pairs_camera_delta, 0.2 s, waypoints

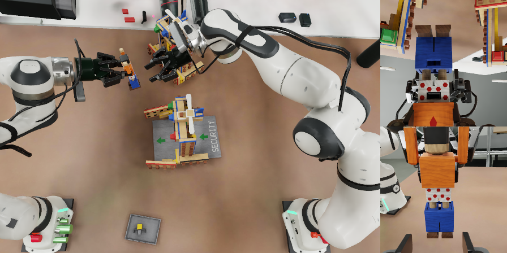R -152 -202 912, -88 44 19, -34 -85 40, 62. L -223 -204 852, 87 -13 48, -35 -85 40, 43. Camera 1117, 4 -35 -93

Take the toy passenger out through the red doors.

R: position x=+0 y=+0 z=+0 grip=-1 | L: position x=+0 y=+0 z=-2 rotation rx=+0.0 ry=+0.3 rz=+0.1 grip=-40
